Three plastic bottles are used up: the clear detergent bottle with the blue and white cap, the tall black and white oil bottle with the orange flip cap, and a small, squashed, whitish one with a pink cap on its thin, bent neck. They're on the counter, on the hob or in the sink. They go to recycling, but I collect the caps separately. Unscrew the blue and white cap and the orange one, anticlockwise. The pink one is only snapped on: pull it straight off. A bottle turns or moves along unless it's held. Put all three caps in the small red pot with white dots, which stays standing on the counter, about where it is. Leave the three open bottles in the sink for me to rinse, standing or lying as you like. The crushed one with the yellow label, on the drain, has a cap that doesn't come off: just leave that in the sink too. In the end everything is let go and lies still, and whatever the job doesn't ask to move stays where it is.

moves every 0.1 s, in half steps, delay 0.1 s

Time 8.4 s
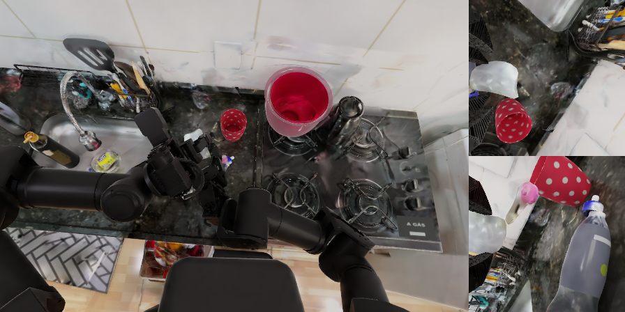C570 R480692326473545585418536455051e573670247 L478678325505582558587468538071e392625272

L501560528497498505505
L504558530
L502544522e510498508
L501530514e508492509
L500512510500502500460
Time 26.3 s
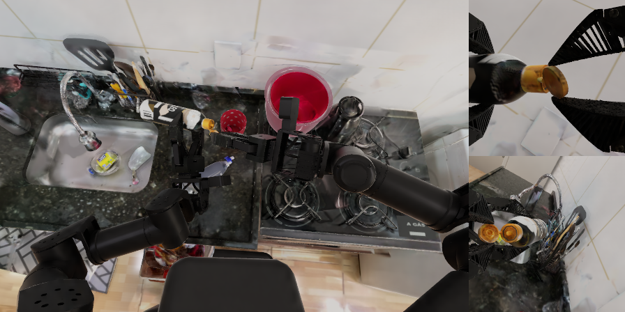C570 R492662323420544541559568544027e616621251 L474667344496472596552581526059e407671243

R511510514582456458490e498498502
R512504518586454457490e500502500
R510500519582454458490
R510496519584454458490
R509492517586454457490
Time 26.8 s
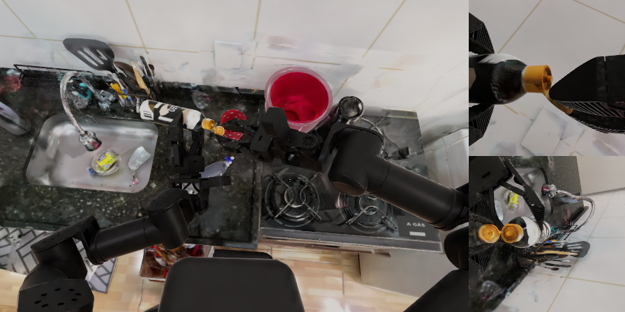C570 R496664328420544541541491591027e616619251 L474667344496472596553581526059e407671243

R507488513584454458490
R504486511583452456490e502504498
R500484508578454459490e500508500
R497486505571458464490
R506488497539476480490
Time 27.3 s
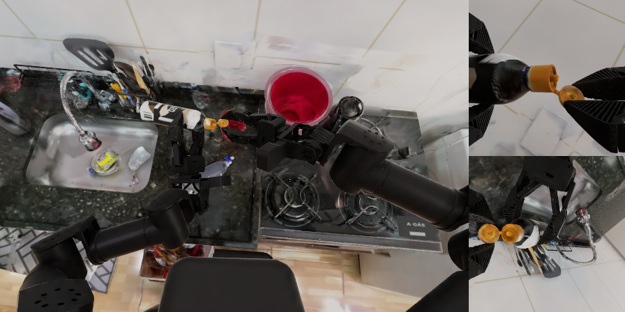C570 R498660332420544542487421559027e617618250 L474667344496472596553581526059e407671243

R512490488507494497490
R527484479
R538476473
R523484481
R510490500
